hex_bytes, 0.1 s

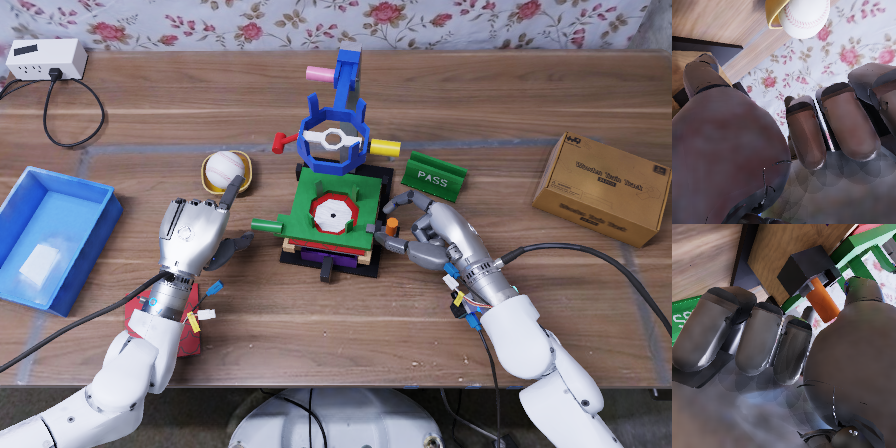R 74 739 380, -86 44 26, -32 -7 -94, 38, tips -49 -136 236, -47 -185 236, -19 -143 134, -1 -140 129, 18 -149 122. L -172 766 421, 17 69 70, -12 -69 71, 82, tips -71 119 228, -72 215 227, -29 149 127, -8 150 123, 8 157 114. Camera 863, -1 89 46, 100 1 0

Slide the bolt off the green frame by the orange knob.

8008008008008008009358008008008008008008008008008008008008008008007D97E77E97D481684D1E3800800800800800800800800800800800800800800800
